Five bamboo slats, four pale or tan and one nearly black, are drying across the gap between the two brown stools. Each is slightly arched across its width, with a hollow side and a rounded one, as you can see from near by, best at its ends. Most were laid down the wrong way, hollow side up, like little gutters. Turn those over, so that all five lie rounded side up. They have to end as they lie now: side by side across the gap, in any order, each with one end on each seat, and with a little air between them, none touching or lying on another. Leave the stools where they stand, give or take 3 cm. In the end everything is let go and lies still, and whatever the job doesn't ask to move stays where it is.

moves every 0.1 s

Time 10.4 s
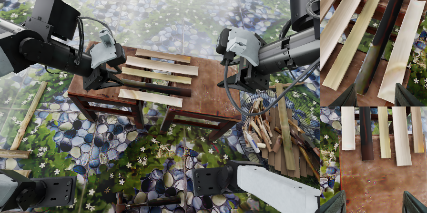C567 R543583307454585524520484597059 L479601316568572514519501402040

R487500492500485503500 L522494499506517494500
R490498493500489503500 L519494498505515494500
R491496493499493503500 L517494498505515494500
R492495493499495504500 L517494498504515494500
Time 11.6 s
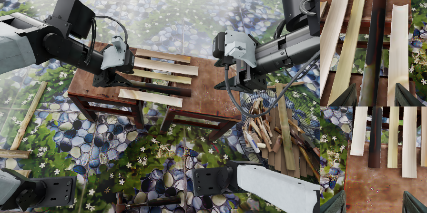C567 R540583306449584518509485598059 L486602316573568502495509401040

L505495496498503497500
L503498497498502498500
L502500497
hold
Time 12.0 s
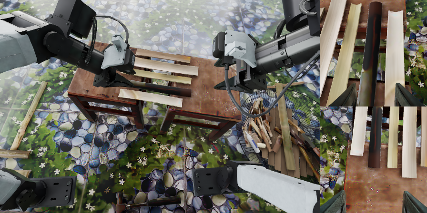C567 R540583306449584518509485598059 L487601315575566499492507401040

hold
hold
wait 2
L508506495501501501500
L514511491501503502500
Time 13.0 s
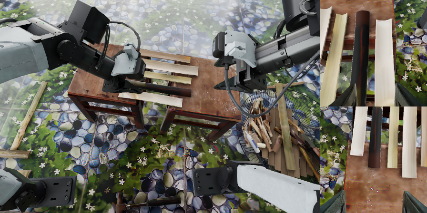C567 R540583306449584518509485598059 L494603310574567495485509401040

L504517496499500504500
L504517495499500504500
L502516496499499504500
L500513498500499504500
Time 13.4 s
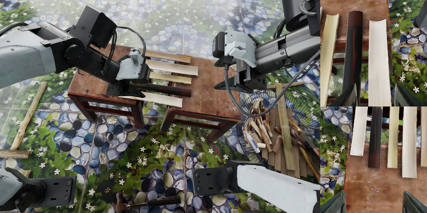C567 R540583306449584518510485598059 L496605308573568492482507402040

L499514499499498504500
L499516500499498504500
L499517500499498505500
L499515500499498504500
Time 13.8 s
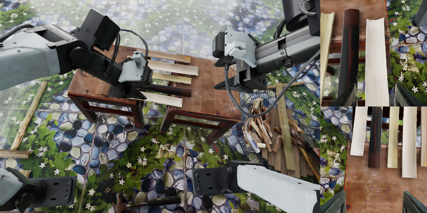C567 R540583306449584518510485598059 L497607307572569490481506402040

L497513501499498504500
L497510502500498503500
L496509502500497503500
L496508502500497503500
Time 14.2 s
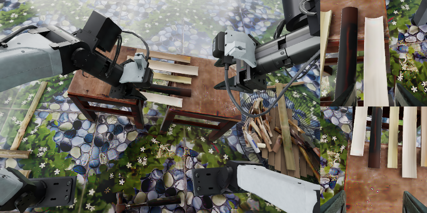C567 R540583306449584518510485598059 L497608307571569490481505402040

L496508502500497503500
L497507501500498502500
L498505501
L499502501
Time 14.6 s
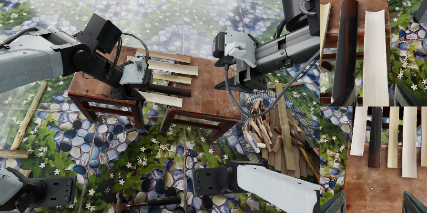C567 R540583306449584518510485598059 L496610307570571491483505402040

hold
hold
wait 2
L500506500499500501500
L500512500498500503500
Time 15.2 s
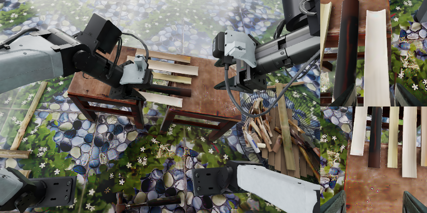C567 R540583306449584518510485598059 L496610307570571491483505402040

L500517500497500504500
L500520499496500504500
L500514499497500503477
L500507498499500502477
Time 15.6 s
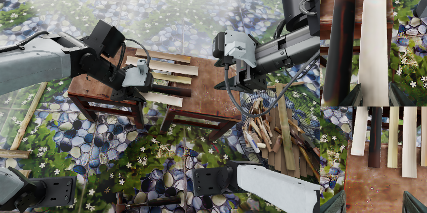C567 R540583306449584518510485598059 L496615307567573489483501401028

L501502499500501501488
L501502499500501501489
L500502499499501501489
L500502498499501501489
R501500498507498502500 L500491499502501498490
R501500497513497504500 L500480499504500496490
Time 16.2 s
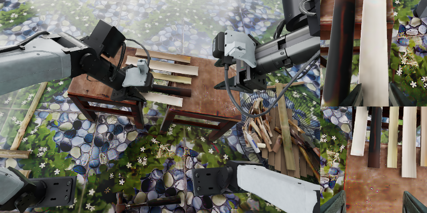C567 R540583306449584519509483598059 L496615307568573489483501401028

R501500495519495506500 L499472499497497494490
R499497496522493507500 L498464499490493492490
R497496500524491508500 L498458499484490490490
R495497503524490508500 L499453501480488488490
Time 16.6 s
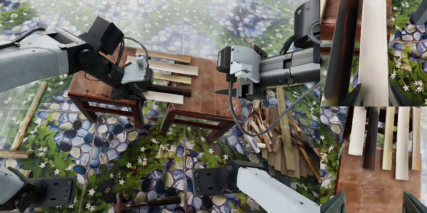C567 R541584303444577531506466594059 L496611307570570487489492401028

R494498504525490508500 L499453501478487487490
R493496504526490508500 L500455499477487487490
R492495504526489508500 L501458497476488487490
R492494505526489508500 L502458498476488486490
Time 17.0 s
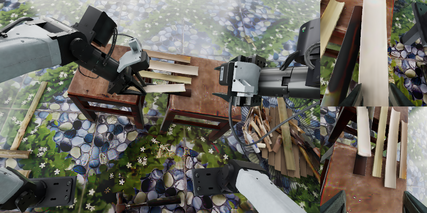C567 R540585304437566542501447585059 L496605308576562482502470405028

R491495506526489507500 L503458499477488486490
R491495507526489507500 L503459500477488486490
R489494507527488507500 L504459502478488485490
R489493508527488507500 L504458503478488484490
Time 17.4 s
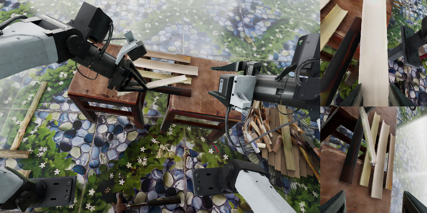C567 R537586305430553548497431572059 L497600308583552479511447416028

R488494508527488507500 L504460502479489484490
R488493508527488507500 L503462501478489484490
R487492508527488507500 L503464500478490485490
R486491508527487507500 L503465501479490485490
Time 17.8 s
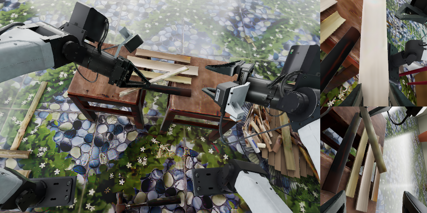C567 R534587308423539550495418556059 L498596308590539479517427434028

R485490509527487506500 L503465502480490484490
R483490508527487506500 L503465503480490484490
R481491509526487507500 L503464504481490484490
R481492509525487507500 L503463505481491484490
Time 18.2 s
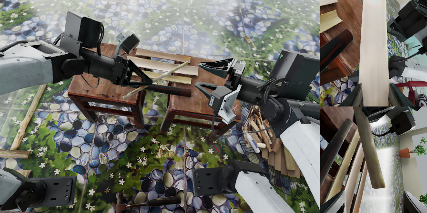C567 R529587311416525548494407537059 L500594308595527482517411458028

R480490510526487507500 L502463503482491484490
R480487510527487507500 L502463502483492484490
R479486510527487507500 L501463500483492485490
R479485509527487507500 L501463499484492485490
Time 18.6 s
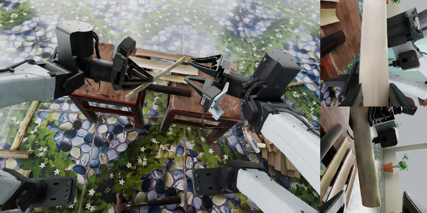C567 R522588315409511540497402519059 L500593308598515488513402484028

R476484507522491505500 L500464498484492485490
R476484504517494503500 L500466498485492486490
R482484501513498502500 L500467499491493488490
R487489505509501501500 L500469501498495490490
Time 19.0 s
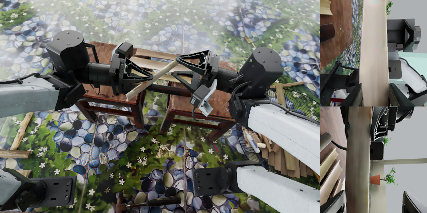C567 R515586316405504531498400506059 L501591308600506493506400506028

R490492508506503501500 L499473501503497493490
R489493509505503501500 L498477500505498494490
R491493509504504501500 L498480499506499495490
R495493508504504501500 L498482499506499496490
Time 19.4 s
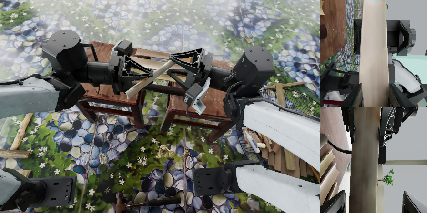C567 R511586317405503531498400505059 L501588308600503494503400507028

R496493508503504501500 L498484499506499497490
R496494508503503501500 L499488499505499498490
R494494507503503501500 L499494500503499499490
R493495507503503501500
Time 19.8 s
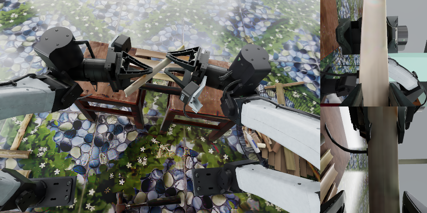C567 R509586318405503532498400505059 L500584307600500495500400502028

R496494506503503501500 L500502501
R499494506504503501500 L500503500
R501493505504503501500 L500503500
R501494504504502501500 L500502500
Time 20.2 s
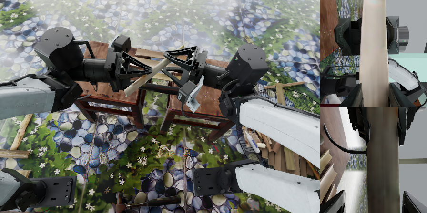C567 R508586319405503532498400505059 L500584308600500496500400502028

R501494504503502501500
R501494504503502501500
R501494503503502501500
R501496502
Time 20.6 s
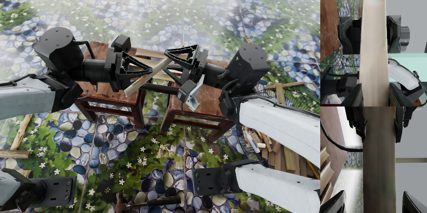C567 R508585320406502534499400503059 L500584308600500496500400502028

R501498501
hold
hold
hold
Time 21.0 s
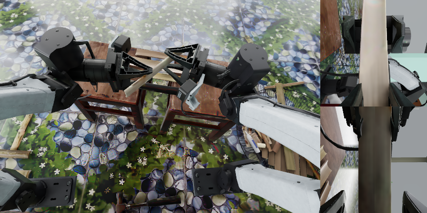C567 R508584320406501534499400501059 L500584308600500496500400502027

hold
hold
hold
R500501499499500500460
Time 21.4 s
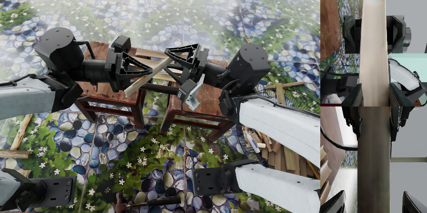C567 R508584320406501534499400501049 L500584308600500496501400502027

R500501499499500500460
R500501500499500499478
R500502499499500499489
R500502499499500499490
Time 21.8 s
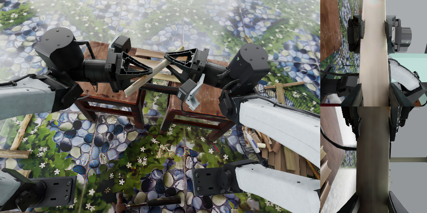C567 R508584320406501534499400501028 L500584308600501495501400503028

R500502499499500499490
hold
hold
L500499500500500499519
L500500501500500500519
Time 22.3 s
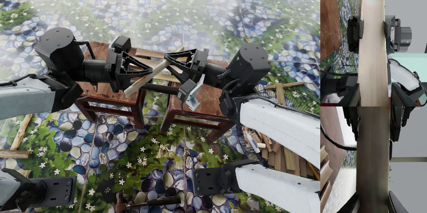C567 R508585320406503534498400503028 L500584307600501495501400502038

L500499501500500500513
R500497500
R500495500503500501490
R500495500503500501490
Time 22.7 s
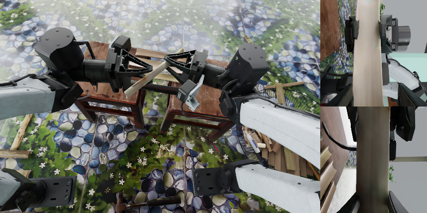C567 R508586320406503534498400504028 L500584307600500495501400502045

R503495497503500501490 L492500509
R507496493 L484500518
R510497489494504499490 L482499520507501503488
R511498486487508497490 L483500519513502506488
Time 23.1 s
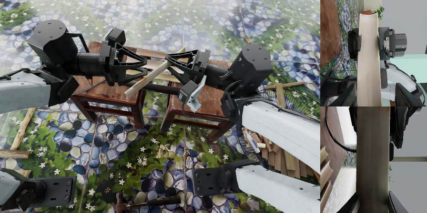C567 R509583318407503536498400503028 L497582313600501497501400497037

R511503486479511496490 L488503513518504509494
R511513490473514494490 L488506509519505511500
R510522493468515493490 L486507509520505511500
R508522494466515493490 L484508509521505512500
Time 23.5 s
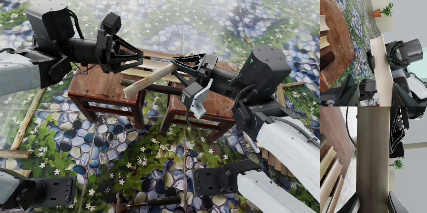C567 R512581313412513545496402520028 L494581319599510497509403476034

R506521493467515494490 L484509508521506512500
R505522492467515494490 L485511507521506512500
R504524491467515494490 L485516508519507513500
R504523491468515494490 L484522510517507514500
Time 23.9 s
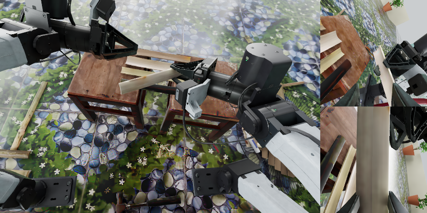C567 R512586311419532550495412547028 L490579323598521497516414451034

R504521491468515495490 L484525512517506514500
R504520491469515495490 L483525510517506514500
R503520491469514495490 L484524509517507514500
R502521491469514495490 L485522510517507514500
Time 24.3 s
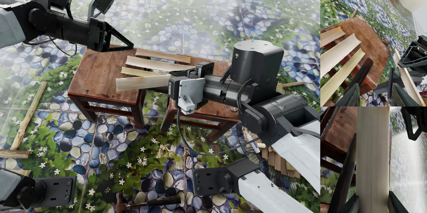C567 R512590308427549549498428569028 L487582329594533498523430433034

R501524492469513494490 L485521511518508513500
R501525491469513494490 L485522510517508513500
R500524492470513494490 L486522511517508513500
R500522492470512495490 L487522510517508513500
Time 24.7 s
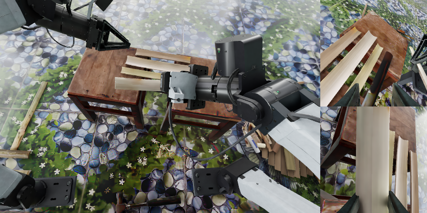C567 R511596306436565540503450586028 L484585333590544500525450417034

R499521492470511495490 L489522510517509513500
R499521492470511495490 L490521510517509513500
R497521492470510494490 L491521509517509512500
R497521491470509494490 L491521508517509512500
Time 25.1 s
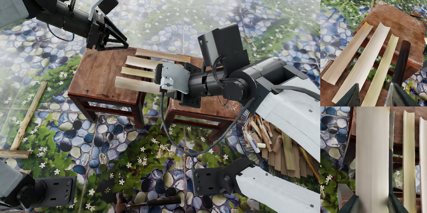C567 R510602306443578527510475596028 L482588337585553504522472407034

R498522492476507494490 L493521507517510512500
R500523492482504494490 L496520507518511512500
R500523492486502494490 L499520505518511511500
R499522495489501494490 L501520504518511511500
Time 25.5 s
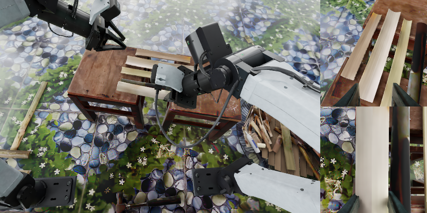C567 R510609305449585515513490599028 L480591340579561509515494401034

R499521497490501495490 L505520502518512510500
R499519497491501495490 L508520500518513510500
R499513497493501497490 L505519498512510507500
R499510497494500497490 L505518496505507505500
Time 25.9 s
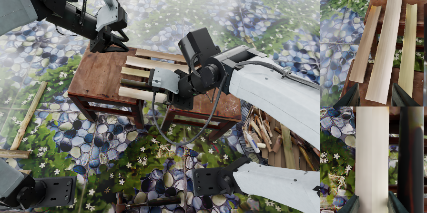C567 R510614305454588510514496599028 L482594341575565512505514401034

R499508497495500498490 L505517495500504503500
R499509497495500498490 L507517493497503502500
R499510496494500498490 L508519492496503502500
R499508496495500498490 L507520492495503502500
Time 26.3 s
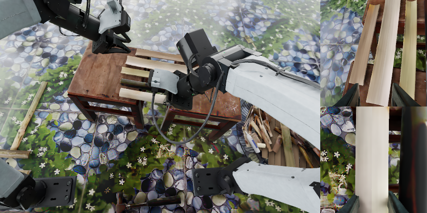C567 R511616305455589508514498599028 L484595341574566513502517401034

R498506496496500499490 L507522492494503502500
R498503496496500500490 L506522493493503502500
R499502496496500500490 L505521494493502501500
R499502497496500500490 L503518494494502501500
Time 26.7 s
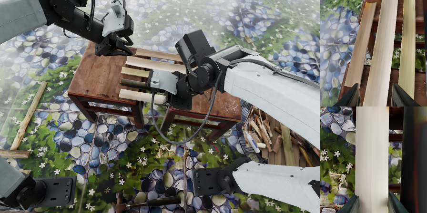C567 R510617305456589508513498599028 L485598340574567511500515401034

R499502497496500500490 L502514494495501501500
R499502497497500500490 L502513494495501501500
R499501497 L502513494495501501500
R499500497 L501513494495501501500
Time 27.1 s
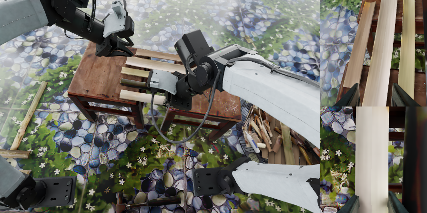C567 R511618304457590506514500599028 L485599340573567510500515401034

R498500498 L500511495495501501500
R498500498 L500507496496501500500
R498500499 L500502497
L500498497
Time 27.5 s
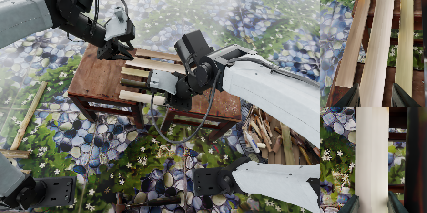C567 R510618304456590505514501599028 L485602339572569507499511401034

L501497498
L501497499
L501497500
L500497500
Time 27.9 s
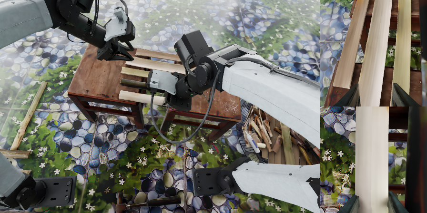C567 R510618304456590505514501599028 L485602338573568506499510401034

L500497501
L500497501
L500498501
L500498502
L500498502
L500498502
L500498501
L500498501
L500498501
L500498501
L500498501
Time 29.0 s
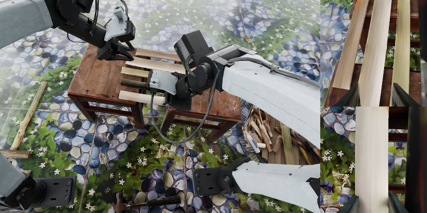C567 R510618304456590505514501599028 L486601338573568506499510401034

hold
hold
hold
hold
R500500500500500500514
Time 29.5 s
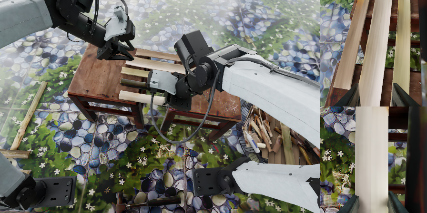C567 R510618304456590505514501599029 L486601338573568506499510401034

R500500500500500500511
R500500500500500500508
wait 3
R500490500503500502500 L502500500
R500480500505500505500 L504501499
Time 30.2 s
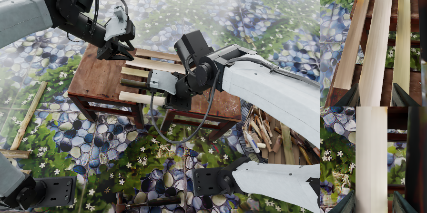C567 R510617304456590505513501599039 L486601338573568506499510401034

R503466501510501509500 L509503496500502501500
R505453502514502512500 L514505492500503501500
R506455501513502511500 L515506491500504501500
R518463503512499508514 L520510487499505502500
